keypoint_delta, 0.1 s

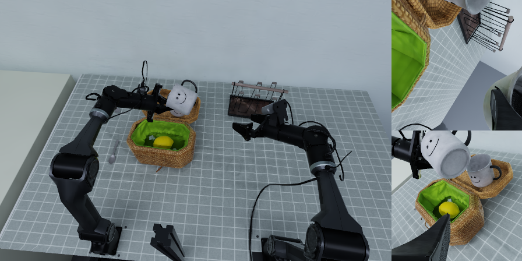R 168 608 427, -70 42 58, 71 37 59, 99. L -88 661 539, 83 49 26, 31 -80 52, 12. Camera 911, 0 84 54, 100 -1 0

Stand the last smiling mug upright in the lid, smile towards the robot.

R523511469532564533572500519 L478490517475529517475511537
